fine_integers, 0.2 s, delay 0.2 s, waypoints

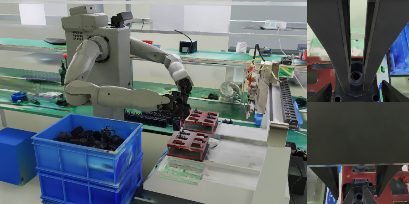R 593 -323 425, 2 81 -58, 100 -2 1, 10. L 593 -305 382, 0 -70 -72, -100 0 1, 57. Camera 972 -1714 1017, -33 88 -34, 94 35 0
59283,-32271,42451,-16644,-16446,-8673,967,59318,-30517,38232,17731,-17599,7134,5742

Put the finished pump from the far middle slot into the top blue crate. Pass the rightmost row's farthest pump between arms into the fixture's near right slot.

59279,-32177,41674,-16633,-16387,-8722,0,58383,-23482,41139,17855,-17489,7177,5792
